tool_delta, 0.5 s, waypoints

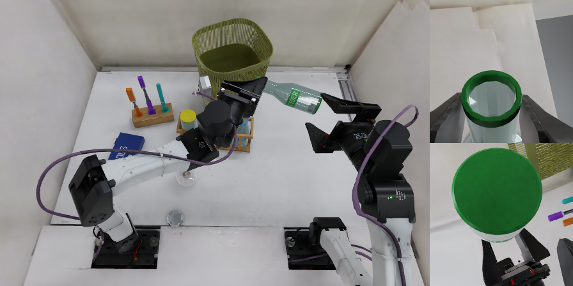R 251 550 402, -18 23 96, -17 95 -26, 89. L 112 552 494, 39 -11 92, 4 -99 -14, 34. Camera 940, -1 87 50, 100 1 0

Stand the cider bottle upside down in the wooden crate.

R500500500500500500501 L499495500501499502485
